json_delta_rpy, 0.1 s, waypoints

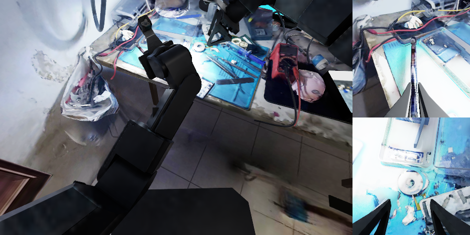R 723 -104 47, 10 53 -84, 98 -18 0, 57. L 631 96 42, 74 43 -52, 55 -83 10, 10. Base. Camera 219 23 374, 51 -1 -86, -2 -100 0

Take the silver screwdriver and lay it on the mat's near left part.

{"right": {"position": {"x": -0.2, "y": -0.1, "z": -0.5}, "rotation": {"roll": -0.1, "pitch": 0.1, "yaw": 0.4}, "grip": 0.58}, "left": {"position": {"x": 0.4, "y": 0.0, "z": -2.0}, "rotation": {"roll": -0.4, "pitch": 0.0, "yaw": -0.5}, "grip": 0.00}}
